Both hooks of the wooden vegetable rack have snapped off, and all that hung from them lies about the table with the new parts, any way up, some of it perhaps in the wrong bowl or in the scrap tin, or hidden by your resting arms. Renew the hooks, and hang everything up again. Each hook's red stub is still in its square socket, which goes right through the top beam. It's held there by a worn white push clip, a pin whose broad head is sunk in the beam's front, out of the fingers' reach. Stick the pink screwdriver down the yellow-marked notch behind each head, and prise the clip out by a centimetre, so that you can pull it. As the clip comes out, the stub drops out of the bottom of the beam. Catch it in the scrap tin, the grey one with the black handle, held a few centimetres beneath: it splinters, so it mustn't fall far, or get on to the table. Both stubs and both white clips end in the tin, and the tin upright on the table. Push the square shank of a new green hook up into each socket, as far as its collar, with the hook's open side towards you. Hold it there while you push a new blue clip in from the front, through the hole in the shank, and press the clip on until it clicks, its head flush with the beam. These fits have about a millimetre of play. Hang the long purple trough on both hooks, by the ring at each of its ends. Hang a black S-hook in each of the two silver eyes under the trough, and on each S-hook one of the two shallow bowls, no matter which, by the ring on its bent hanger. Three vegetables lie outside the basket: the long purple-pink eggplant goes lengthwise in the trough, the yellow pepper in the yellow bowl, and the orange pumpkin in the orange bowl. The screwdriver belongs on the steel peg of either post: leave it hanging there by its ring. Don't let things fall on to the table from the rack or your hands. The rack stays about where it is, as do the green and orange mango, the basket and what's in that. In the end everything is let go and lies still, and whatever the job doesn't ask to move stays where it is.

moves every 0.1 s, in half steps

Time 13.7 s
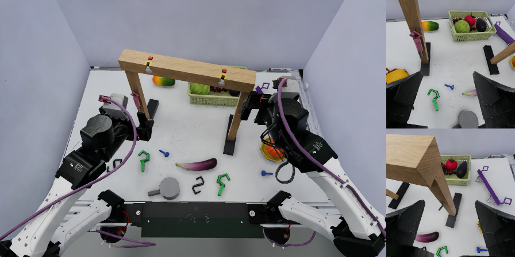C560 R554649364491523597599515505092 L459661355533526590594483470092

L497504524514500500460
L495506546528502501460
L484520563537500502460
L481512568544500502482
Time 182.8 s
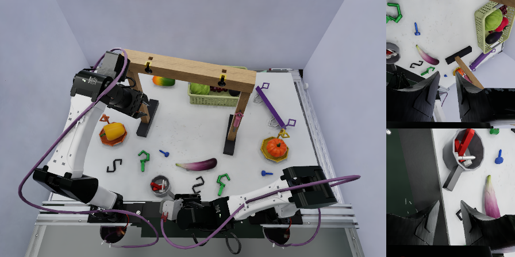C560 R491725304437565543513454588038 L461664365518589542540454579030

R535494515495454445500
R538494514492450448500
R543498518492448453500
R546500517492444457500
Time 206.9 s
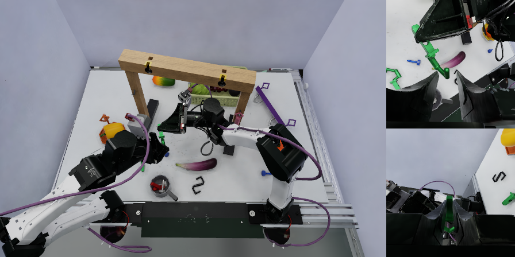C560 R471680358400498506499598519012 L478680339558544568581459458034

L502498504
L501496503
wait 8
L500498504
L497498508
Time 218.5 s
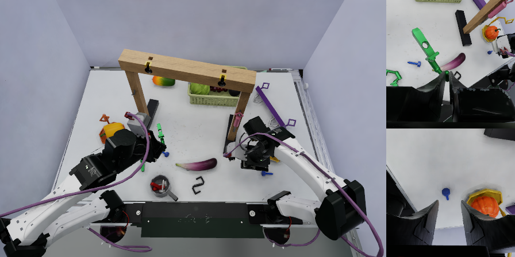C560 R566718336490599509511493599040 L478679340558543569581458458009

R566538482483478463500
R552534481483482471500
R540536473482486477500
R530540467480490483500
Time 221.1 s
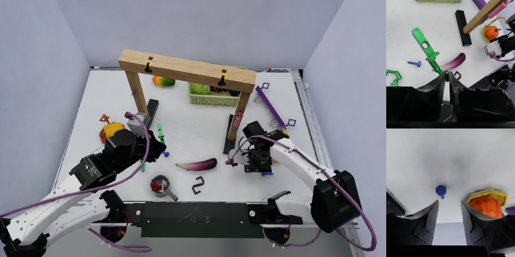C560 R572726337502600507503493600040 L478679340558543569581458458009

R514514466483498494500
R514514466484498492500
R514514466484498492500
R514514466484498492500
R514514466484496492500
R514514466484496492500
R512512470484498492500
R511510474487498494500
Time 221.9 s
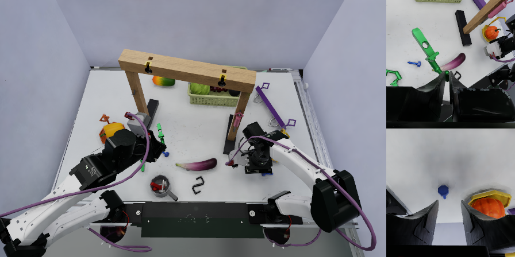C560 R573727336503600505503495600040 L478679340558543569581458458009

R510508476487498494500
R510506476489498495500
R508506476489498495500
R509506475489498495500
R509506475489498495500
R510506476489498495500
R510506476489498495500
R510506476489498495500
R508506476489496495500
R508506476489498495500
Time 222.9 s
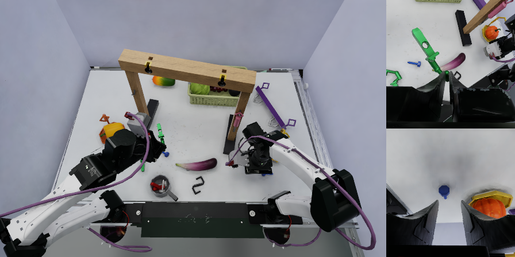C560 R573727336503600504503496600040 L478679340558543569581458458009

R508506479489498495500
R507506481490498496500
R506506483490498496500
R506506483490498496500
R506506483490498496500
R506506483490498496500
R506506483490498496500
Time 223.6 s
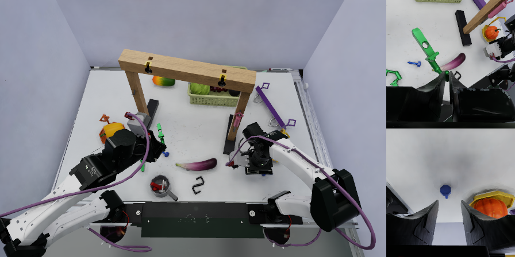C560 R573728335504600503503497600040 L478679340558543569581458458009

R505506484492498497500
R504504486492498497500
R502502489
R501502494
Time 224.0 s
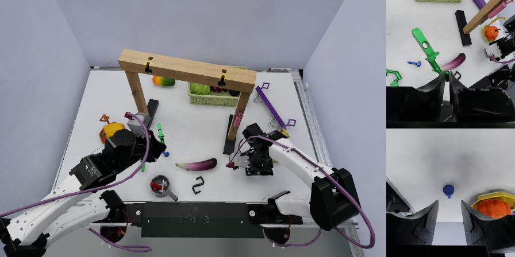C560 R574728334505600500502500600040 L478679340558543569581458458009

R500502496
R500500496
R500500496
R504514498500498500500
R504526500
R505532503
R502526508
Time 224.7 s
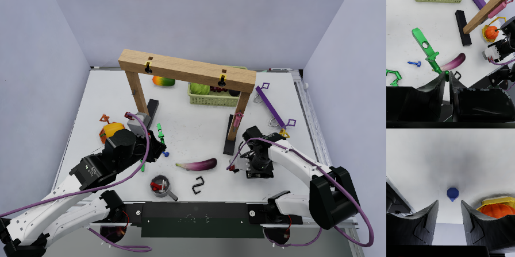C560 R575731332506600497501503600040 L478679340558543569581458458009

R500520512
R498516511
R499516509
R499516509
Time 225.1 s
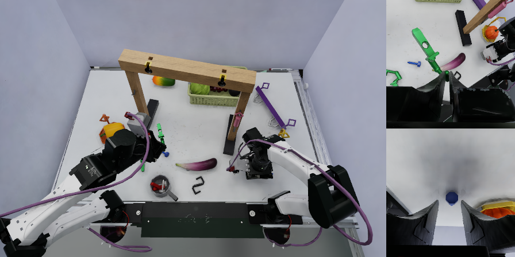C560 R575734332505600498501502600040 L478679340558543569581458458009

R499518509
R500518507
R501518506503500499500
R500512507
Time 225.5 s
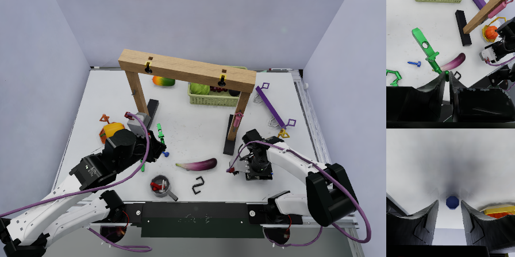C560 R576736332506600498501502600040 L478679340558543569581458458009

R499506509
R499502509
R499502509
R500500507
R499500506
R499500506
R499500506
R500500507
R500500507
R499500506
R499500506
R499500506
R499500506
R500500507
R499500506
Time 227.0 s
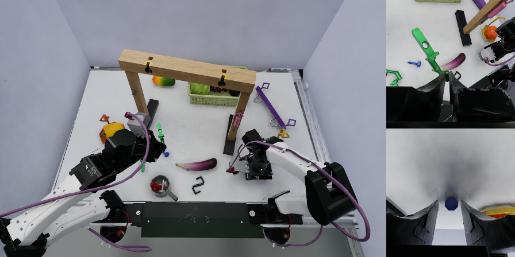C560 R576737332506600499501501600040 L478679340558543569581458458009

R500500504
hold
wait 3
R501500503500500500460
R499500502500500500460
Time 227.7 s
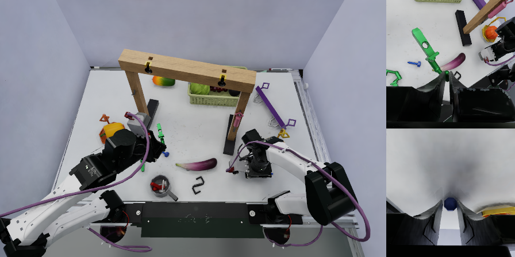C560 R576737333506600499501501600023 L478679340558543569581458458009

R500500500500500500475
R500500500500500500480
R500500500500500500480
R499500502500500500480
R501474498
R502448497
R499430502
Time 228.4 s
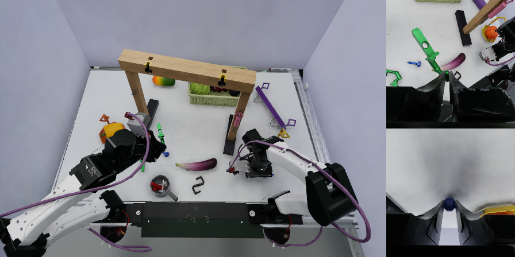C560 R576734332506600499501501600021 L478679340558543569581458458009

R495420511507500504490
R499442506
R503466495
R505488489497500498490
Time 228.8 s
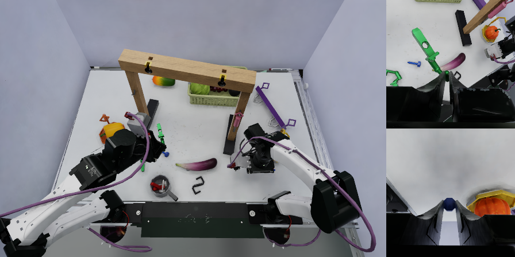C560 R575728334505600501501499600021 L478679340558543569581458458009

R504498490495500497490
R503502492
R504504493
R504504493
R504504493
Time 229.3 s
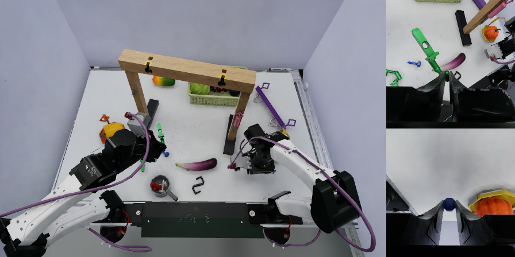C560 R576728333506600501501499600021 L478679340558543569581458458009

R501502494
R500502496
R500502496
R502502497
R502502497
R502502497
R502502497
R502502497
R502500497
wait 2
R481482507506492506490 L519486519515506498493
R462464519516486512490 L537472535531510496493
R445444532524480518490 L552468549542512498493
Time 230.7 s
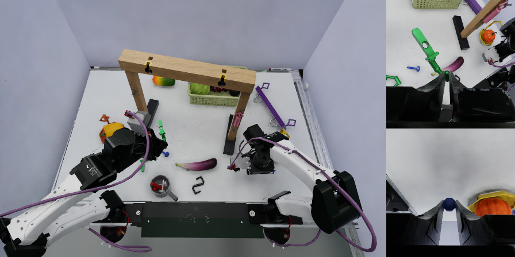C560 R574727334505600503498498600021 L480676342560537571579459454009

R430426541531476522490 L560478554547514501493
R432426540529478521490 L557490548542514505493
R432428533527478521490 L555488544543514503493
R433428529527476521490 L554480541546512503493
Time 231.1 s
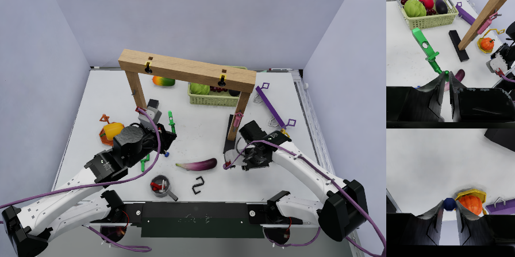C560 R566718339496598517488483598021 L487675349564525573577469444009

R434428527524478522490 L552478537545512500493
R430420529527476524490 L553478536545512500493
R427416530529476525490 L553478536547512501493
R430418525529476525490 L551478532544512502493
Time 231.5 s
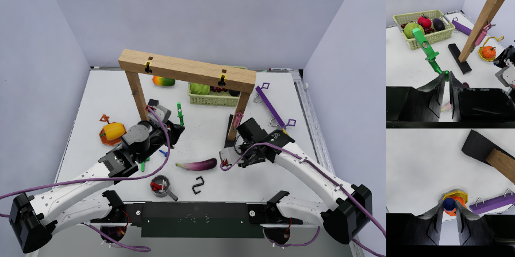C560 R558709343487595527479471593021 L495673356567512574574481436009

R427412525531474526490 L551478527547512501493
R424408528532474527490 L552480523547514501493
R423408529533476526490 L549478519545514500493
R420404530535474527490 L550476517545514500493
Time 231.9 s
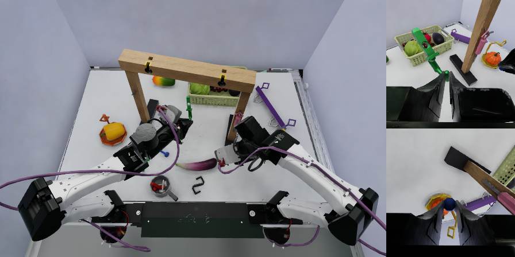C560 R549700345476591535471459587021 L502672361570501572572494431009

R420400530537476528490 L550478515545514500493
R423396529536476530490 L546480513545514500493
R421390528537474531490 L547484511547514501493
R421386528539474532490 L546484510548512499493
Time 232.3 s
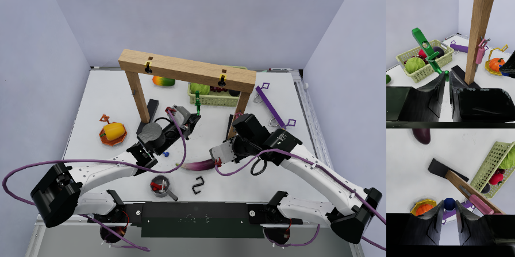C560 R540690347465584542466447577021 L509670365573489567568507427009

R423388525537474531490 L542484508548512499493
R425382522539472532490 L542482508549512500493
R426374520541470533490 L543476506553512498493
R436384516537472531490 L537472505547510496493
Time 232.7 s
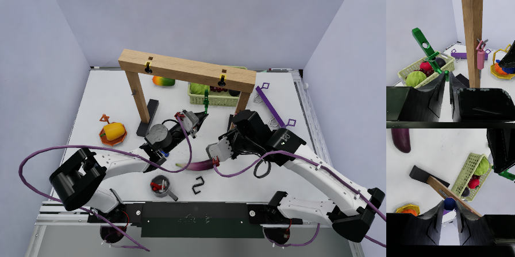C560 R533680350454575548462435565021 L516673368577479560564522426009

R438376513540468534490 L542464505553510495493
R441368508543464537490 L543452506559512492493
R449380506538470533490 L536450503552510492493
R455368505542468535490 L539466501550512496493
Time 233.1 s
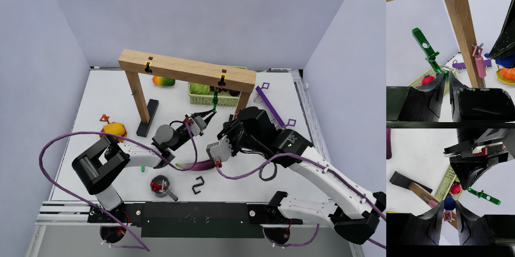C560 R527670351441564549460424551021 L523672370580467551560536428009

R458360502545466538490 L541474502550512499493
R467380503538472533490 L532476501542510498493
R469368500543472534490 L516470512528504501493
R470356495546468536490 L496452518519502500493
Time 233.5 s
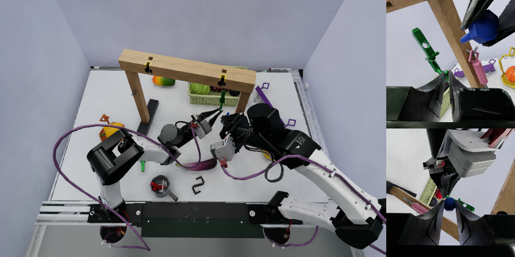C560 R524661351431553549462415537021 L529671371582461541556546432009

R473352495549468535490 L491444518514500497493
R478354493547470534490 L493460512510498499493
R479366489542474531490 L496484500
R481382488537478528490 L498490496
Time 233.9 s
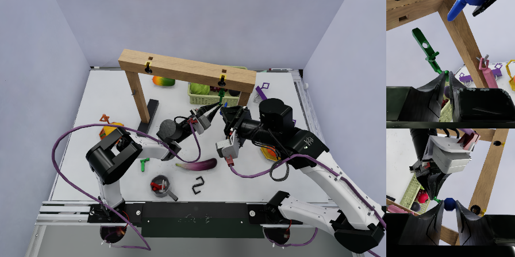C560 R522650352421540548467408521021 L528666373581457540558548434009

R485402498528484523490 L498488496
R490416505523490519490 L498488496
R491424511520492517490 L498488496
R489432514518494516490 L498488496
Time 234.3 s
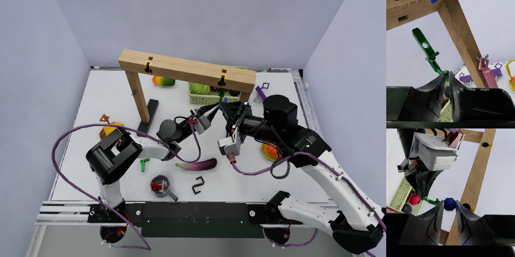C560 R522646353419535547469406516021 L528667373581458540558548434009

R489438517517494515490 L498488496
R490438515517496515490 L498488496
R492436514517496515490 L498488496
R491434506517496515490 L498494499
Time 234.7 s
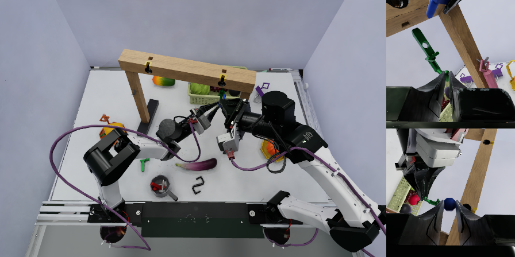C560 R522646356419535547469406516021 L527665373581457539557549435009

R492436502517494515490
R494438499517494515490
R494440499517494515490
R494440499515496514490
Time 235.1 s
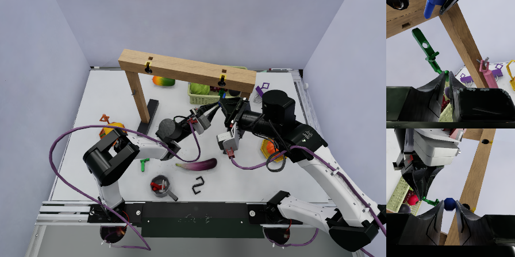C560 R521646356419534547469406516021 L527665373582457539557550435009

R493442496515496514490
R495442497515496514490
R495442497515496514490
R495442497515496514490
R495442497515496514490
R495442497515496514490
R495446497513496513490
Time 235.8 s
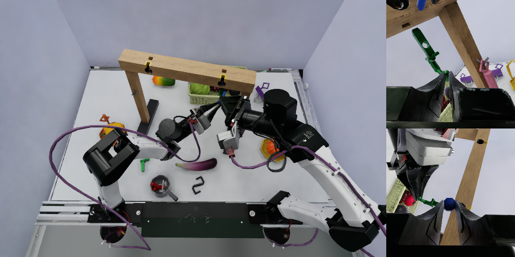C560 R521642356418531548472405512021 L527665373582457539557550435009

R497460498511496509490
R498478499506498506490
R501492498
R501496498
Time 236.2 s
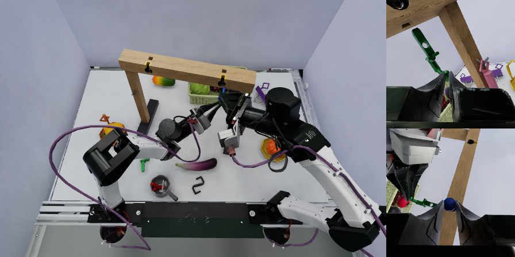C560 R520639356416527548475404509021 L527665373582457539557550435009

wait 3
R500498504 L499498502
R496500510 L497494505
R496500510 L497494505
R494500513501498498490 L495490508
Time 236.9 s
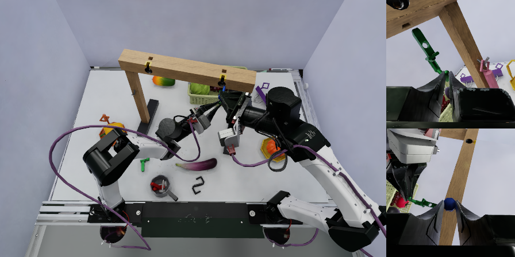C560 R520638357416526548475403508021 L527665373582458539557550435009

R494502517 L495488508502498501493
R494500520 L494488506
R493500519 L495490504
R494500513 L496490500
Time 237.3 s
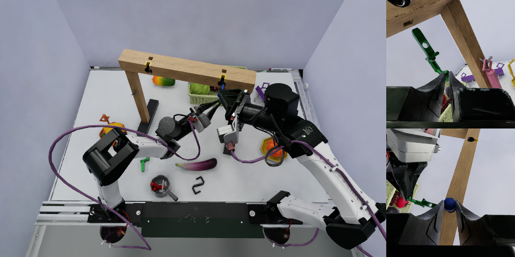C560 R520639360416526547475404509021 L527665374582458540557550435009

R496498507 L496488500
R496498502 L496488500
R496498502 L496488500
R496498502 L496486500
R496500502 L496486500
R496500502 L496486500
R496500502 L496486500
R496500502 L496486500
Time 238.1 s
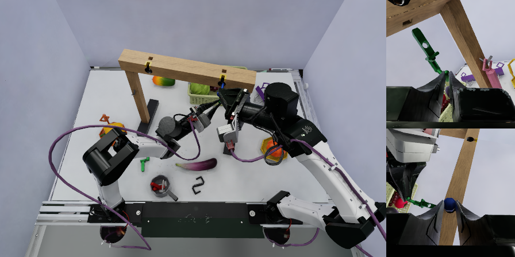C560 R520638360416526547475404508021 L527665374582459540557550435009

L496486500
L495488497
L497492498
L498496499
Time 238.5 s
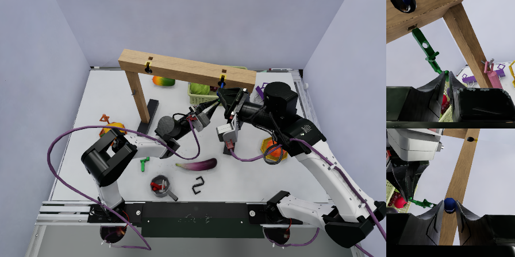C560 R519638360416526547474404508021 L527663374582458539557550435009

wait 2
L500494500501500498493
L502488501
L502482501504500498493
L502480501505500496493
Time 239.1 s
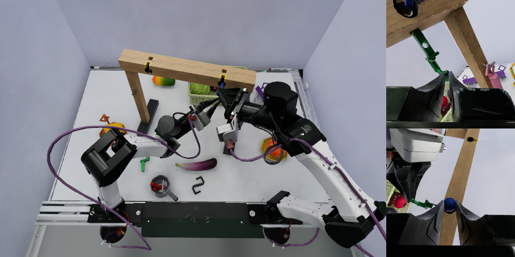C560 R519638360416526547474404508021 L527661374581457539558550436009

L502480501
L502480501505500496493
L503482499
L503482499
L503482499
L503482499
L503482499
L501482498
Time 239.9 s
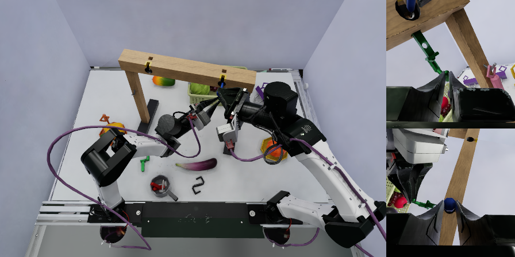C560 R519638360416526547474404508021 L527661375581457539557551436009

L501482498
L498482499503500495493
L498484499503500495493
L497482498504498493493
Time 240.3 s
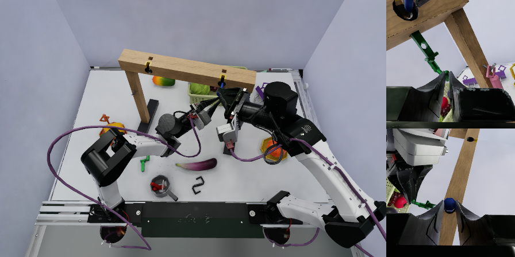C560 R519638360416526547474404508021 L528661375582457538557551435009

L497482498504498493493
L497482498504498493493
L497482498504498493493
L497490498501500498493
L498496499499500502493
L498500499497500505493
L497498498497500505493
L495496497496500507493
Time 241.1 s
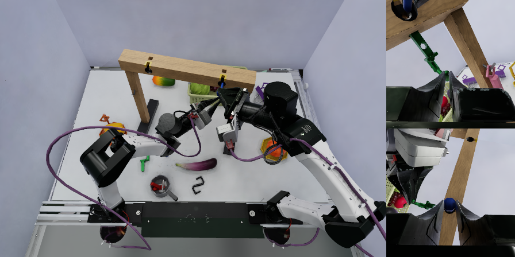C560 R519638360416526547474404508021 L528661375583459538556551435009

L493490496
L492486495
L490486496
L492486497
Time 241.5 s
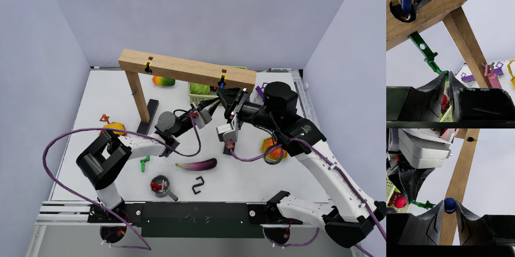C560 R519638360416526547474404508021 L528661374584462539554551434009

L492486497
L492486497
L492486497
L492486497
L492486497
L492486497
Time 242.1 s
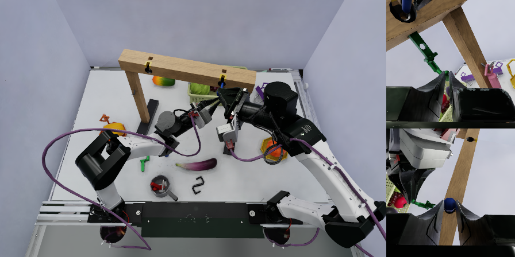C560 R519638360416526547474404508021 L528661374584463539554551433009

L492486497
L494488499
L494488499505500496493
L494488499505500496493
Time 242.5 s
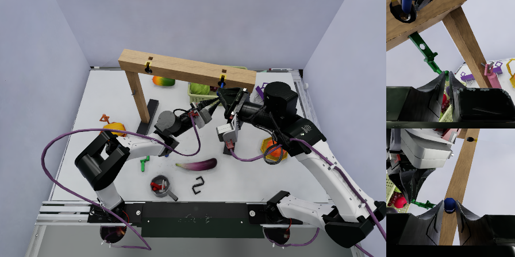C560 R519638360416526547474404508021 L527660374584463539554552433009

L494488499505500496493
L497498498
L497500498
L497500498
L497500498
L497500498
L497500498
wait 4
L497490498
L497482498
L497482498
L497484498
L498484499
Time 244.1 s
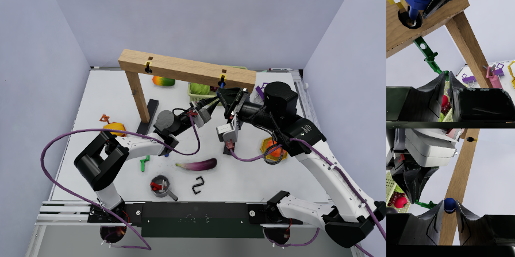C560 R519638360416526547474404508021 L527659374584461538554552434009

L498484499
L498484499
L498484499
L498486499
L498486499
L498486499
L498486499
L498486499
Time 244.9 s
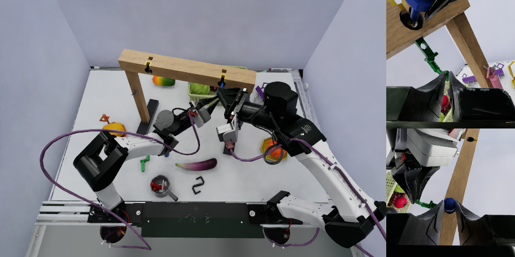C560 R519638360416526547474404508021 L527658374584462538554552434009

L500488500
L500488500
L501490498
L501490498
L501490498
L501490498
L500490500
L500490500
L500490500
L501490498
L501490498
L503492499
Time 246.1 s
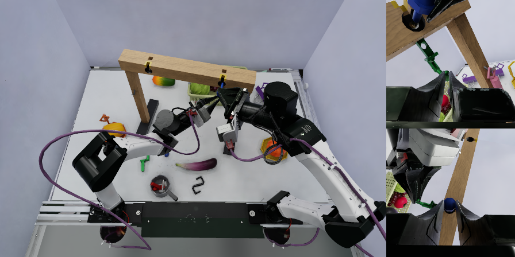C560 R519638360416526547474404508021 L527658374584462538554552434009

L502492501
L503492499
L503496499
hold
